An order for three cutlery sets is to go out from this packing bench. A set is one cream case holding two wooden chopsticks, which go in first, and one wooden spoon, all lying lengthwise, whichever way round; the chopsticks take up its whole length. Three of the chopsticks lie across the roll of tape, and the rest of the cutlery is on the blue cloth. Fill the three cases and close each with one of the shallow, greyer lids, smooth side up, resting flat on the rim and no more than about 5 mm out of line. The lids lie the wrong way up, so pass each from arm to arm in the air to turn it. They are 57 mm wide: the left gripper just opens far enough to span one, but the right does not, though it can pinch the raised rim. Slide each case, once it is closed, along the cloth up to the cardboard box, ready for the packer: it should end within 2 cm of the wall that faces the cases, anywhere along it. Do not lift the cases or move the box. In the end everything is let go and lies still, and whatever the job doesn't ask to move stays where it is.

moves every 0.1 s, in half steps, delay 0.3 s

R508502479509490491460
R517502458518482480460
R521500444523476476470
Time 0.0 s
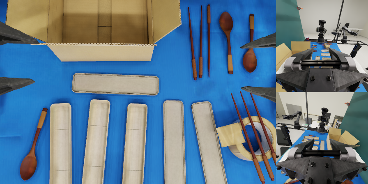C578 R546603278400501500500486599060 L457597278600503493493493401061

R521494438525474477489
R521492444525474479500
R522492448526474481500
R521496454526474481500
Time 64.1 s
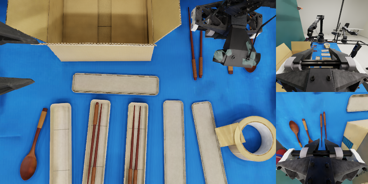C578 R551652319490599501401490510015 L457597278600503493493493400061

R494514517
R495512511
R497508510
R497506506
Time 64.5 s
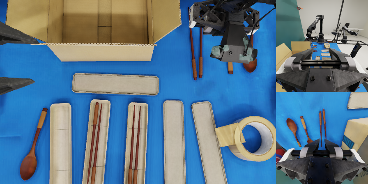C578 R550653322490599501401490510015 L457597278600503493493493400061

R497508506
R496506504
R495506506
R498506504
R500504504
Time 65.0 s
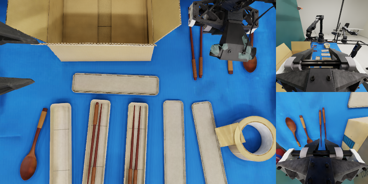C578 R550654322490599501401490510015 L457597278600503493493493400061

hold
hold
hold
hold
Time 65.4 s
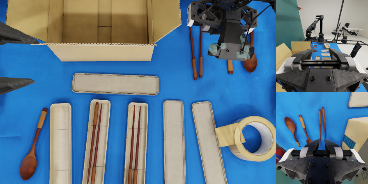C578 R550654323490600501401490510015 L457597278600503493493493400061

R502532498499500494500
R500560496495500489500
R502574496493500487500
R502562496495500489500
R502548496497500494500
R502540498497500494500
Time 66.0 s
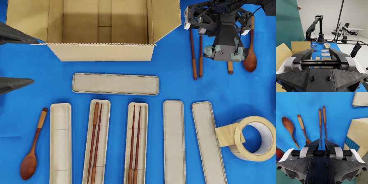C578 R549662323495600499401495509015 L457597278600503493493493400061

R502538496
R502524496
R502512496
R502504496
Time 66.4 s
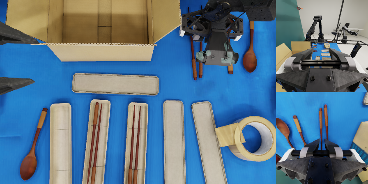C578 R550670323499600497400500509015 L457597278600503493493493400061

R502502496
R505502494498500498485
R502502496498500498485
R505502494498500498495
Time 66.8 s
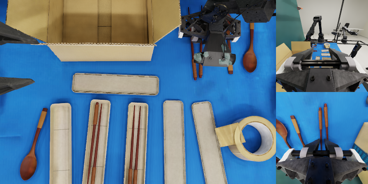C578 R549671323499600497400499509015 L457597278600503493493493400061

R504504496
R502502496
R505502494
R504502496
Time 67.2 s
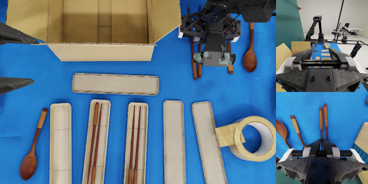C578 R549671323499600497400499509005 L457597278600503493493493400061

R505504494
R503454494
R505408494
R495402469501500506496
R488426444503498512496
R488450426503496512496
R498472415501496510496
R500484413501498510496
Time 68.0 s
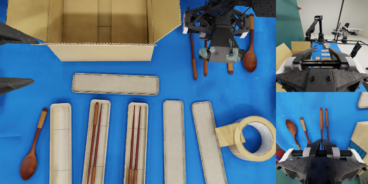C578 R550659319498600496401499510005 L457597278600503493493493400061

R500490413501498510496
R501494436499496508496
R497494437499496508496
R496494431499500510496
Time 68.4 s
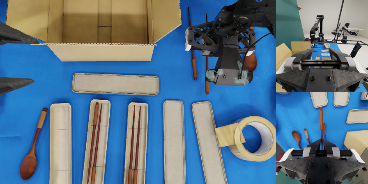C578 R549656304494600496401494509005 L457597278600503493493493400061

R491494416499498512496
R493496437499496508496
R478496445501496508496
R464496446501500510496
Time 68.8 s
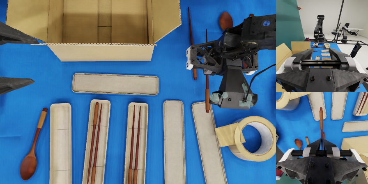C578 R548656293489599495401489508005 L457597278600503493493493400061

R449496436501496512496
R457494451499496510496
R446494464499496510496
R429492470499500512496
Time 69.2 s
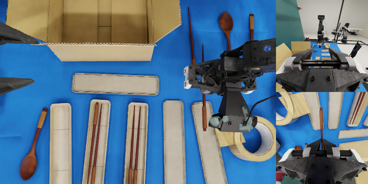C578 R544656283485599495401486507005 L457597278600503493493493400061

R418494464499500512496
R435492468499498512496
R433490472501498512496
R425490473501498512496
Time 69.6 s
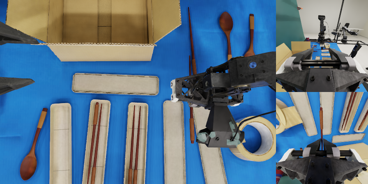C578 R534656277481598494402482506005 L457597278600503493493493400061

R413490466499498512496
R434490474499498512496
R433488474499498512496
R423486469499500512496
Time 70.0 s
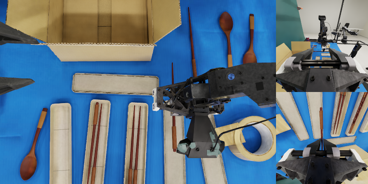C578 R523657272477597494403478504005 L457597278600503493493493400061

R411486466498498514496
R433486472499498512496
R435484472499498512496
R425484469499498512496
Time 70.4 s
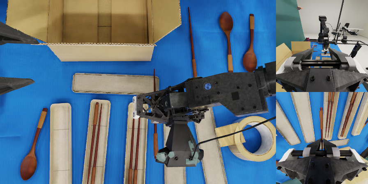C578 R511657268473596493404473504005 L457597278600503493493493400061

R414484464498498514496
R435482470499498512496
R435480472499500512496
R425478469498500514496
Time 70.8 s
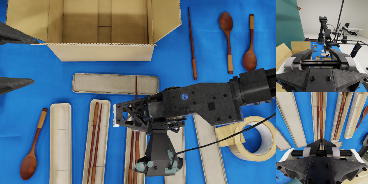C578 R500658264470595492405470503005 L457597278600503493493493400061

R412478464498498516496
R433478470498498514496
R433478470498498514496
R425476469498500514496
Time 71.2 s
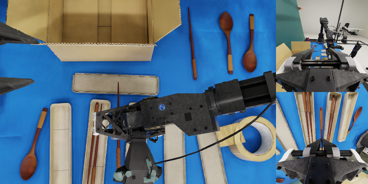C578 R489659260466594491406466502005 L457597278600503493493493400061

R414474464498500514496
R435470468498498514496
R433470470498498514496
R425468467496498516496
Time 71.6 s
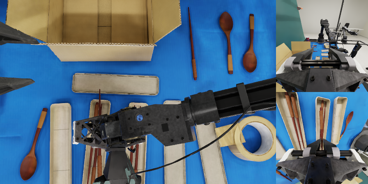C578 R478660255462592491407462501005 L457597278600503493493493400061

R419466467496498516496
R435466470496498514496
R447474474499500512496
R454478477499500512496
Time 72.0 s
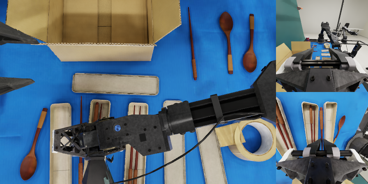C578 R467661251459590490409458501005 L457597278600503493493493400061

R460480479499500512496
R464476482497500512496
R470474484497500512496
R472470485497500512496
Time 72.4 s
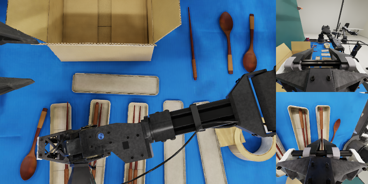C578 R460663248457590490410457500005 L457597278600503493493493400061

R474468485497500512496
R473466487497500512496
R478466483497500510496
R480466484497500510496
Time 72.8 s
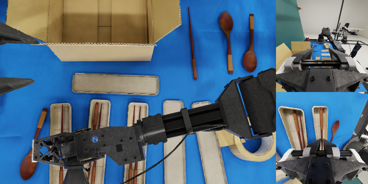C578 R457666248455589490411455500005 L457597278600503493493493400061

R483462486497500510496
R485458488497500510496
R487456486497500510496
R489458491497500510496
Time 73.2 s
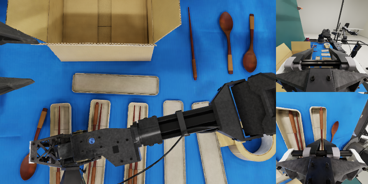C578 R455667247455589490411455500005 L457597278600503493493493400061

R489458491497500508496
R489458491499500508496
R489460491499500508496
R495474493
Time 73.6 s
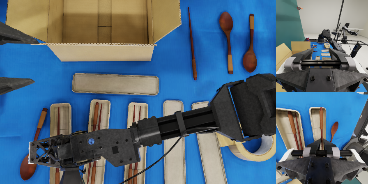C578 R455667247454588489411454500005 L457597278600503493493493400061

R496480498
R496482502
R498482500
R498482502
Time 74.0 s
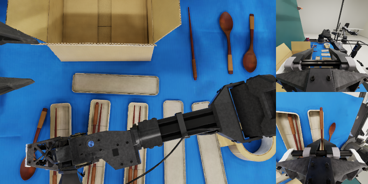C578 R454665245453587489412453500005 L457597278600503493493493400061

R496486502
R500496500
hold
hold
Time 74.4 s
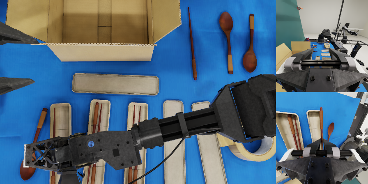C578 R453662245452587489413451500005 L457597278600503493493493400061

R498520502
R498540502
R500546504500502498496
R505556507501502494496
R508552517501500490496
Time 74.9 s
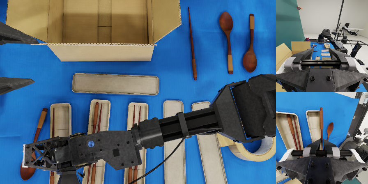C578 R452662245450586489414449500005 L457597278600503493493493400061

R509552527503500488496
R509548523503500490496
R503540523503500492496
R506548515509500493496
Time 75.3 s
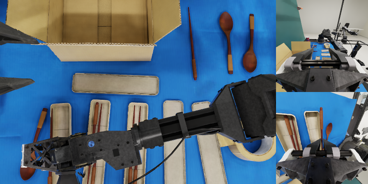C578 R452663245450586488414450501005 L457597278600503493493493400061

R505554509515500496496
R505548507513500495496
R506544499507500495496
R507538491
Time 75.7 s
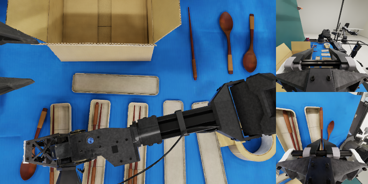C578 R452665248450586492413450499005 L457597278600503493493493400061

R508536487
R507536491
R507534493
R506536497502500496514
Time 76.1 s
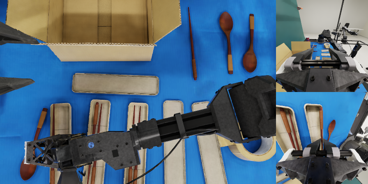C578 R452666248450586494414450499005 L457597278600503493493493400061

R506534499502500496506
R508536501
R510538501503498494500
R510536499501498494500
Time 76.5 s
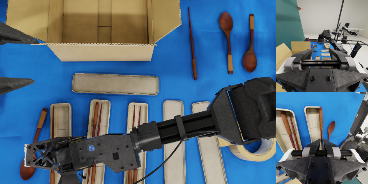C578 R452665247449586494414449498013 L457597278600503493493493400061

R506526501
R504514498
R502506498
hold
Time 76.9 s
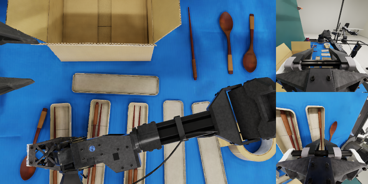C578 R453669247451587494413451498010 L457597278600503493493493400061

R504474500
R506444503
R529420509500500498506
R546396519500500500507
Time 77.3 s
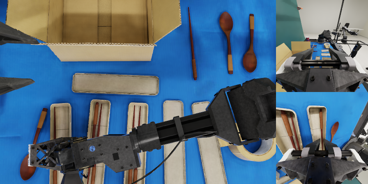C578 R453670247452587494413452498010 L457597278600503493493493400061

R562412523500500500500
R569440530500502498500
R573468535498502496500
R549474530
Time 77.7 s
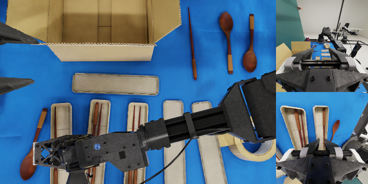C578 R461661249456589495411455497016 L457597278600503493493493400061

R551474532500502500500
R560478535500502498500
R570476540500502496500
R551478532
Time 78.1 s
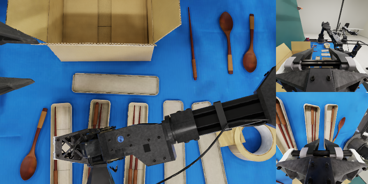C578 R473659252460591495409459497016 L457597278600503493493493400061

R551480532500502498500
R563486533500502496500
R570482536500502496500
R551484530
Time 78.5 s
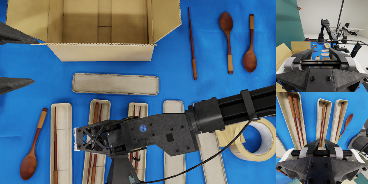C578 R484658256463593495407463496016 L457597278600503493493493400061

R553486530500502498500
R563490533498502496500
R572488536499502494500
R553492530
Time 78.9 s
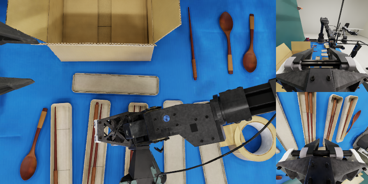C578 R495657260466594496406466496016 L457597278600503493493493400061

R555494530500502496500
R563496533501502494500
R574496537501502492500
R555496530501502494500
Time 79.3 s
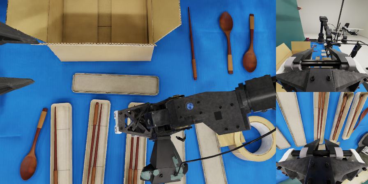C578 R506657264469595496405469497016 L457597278600503493493493400061

R557500531501504494500
R567500530501502494500
R576500537501502492500
R557502529501502494500
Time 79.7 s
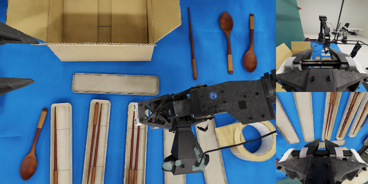C578 R517656268473596496404473497016 L457597278600503493493493400061

R557504533501502492500
R566506538501502490500
R575506547501502490500
R554506536501504492500
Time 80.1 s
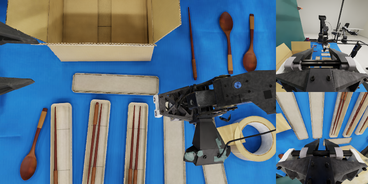C578 R528655273476597497403476496016 L457597278600503493493493400061

R547508544501502492500
R550510558501502490500
R556510571499502488500
R542510553499504490500
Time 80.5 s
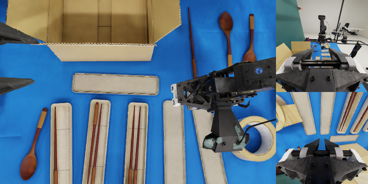C578 R538655279479598497402479496016 L457597278600503493493493400061

R530510556499504492500
R525512565501502492500
R523514583501504492500
R519514563499504492500
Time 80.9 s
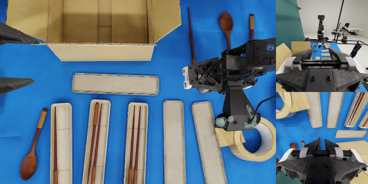C578 R544655288483598497402482496016 L457597278600503493493493400061

R513516560499502492500
R508518567499500490500
R503514581499504492500
R500510568499506494500
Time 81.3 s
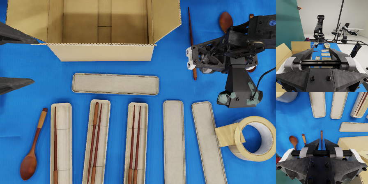C578 R547656300485599498401485496016 L457597278600503493493493400061

R492516553
R485520545
R483522540
R486518537
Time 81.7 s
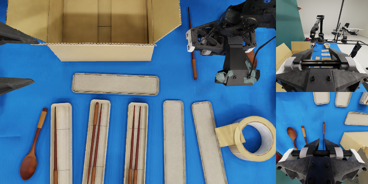C578 R548657311488599498401488498016 L457597278600503493493493400061

R488516531
R489514527
R491514525
R491512523
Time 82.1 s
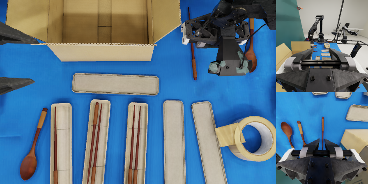C578 R546659316488599498401488497016 L457597278600503493493493400061

R491512523
R493512523
R494512517
R496508514
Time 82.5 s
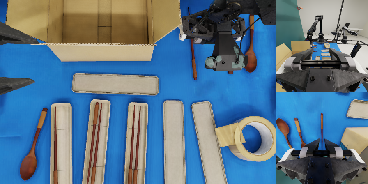C578 R545660319488599498401488498016 L457597278600503493493493400061

R497506510
R497506510
R497506510
R499508508
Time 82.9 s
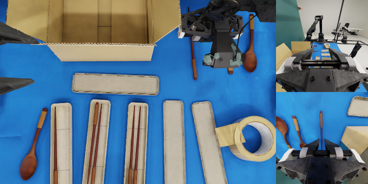C578 R544661320488599498401488498016 L457597278600503493493493400061

R499504506
R498502504
hold
hold
hold
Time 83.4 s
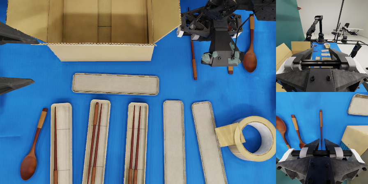C578 R544662321488599498401488498016 L457597278600503493493493400061

hold
R502520498498500496500
R500538496497500492500
R500540498497500494500
R498534500
R498532498
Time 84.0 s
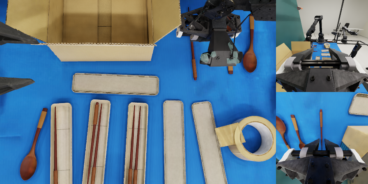C578 R544665321491600497400491498016 L457597278600503493493493400061

R498530498498500498500
R500520496
R502510496
R500504498
